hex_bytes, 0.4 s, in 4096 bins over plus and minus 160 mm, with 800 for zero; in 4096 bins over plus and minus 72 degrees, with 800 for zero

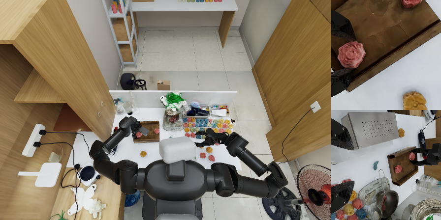R 202 1206 492, -70 65 28, 29 -9 95, 64. L -263 1354 594, 0 100 0, -55 0 -83, 55. Camera 1395, -2 85 53, 100 2 0

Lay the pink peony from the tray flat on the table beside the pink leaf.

A518D69448A577D77B3AD80E7EE6F9806800804936
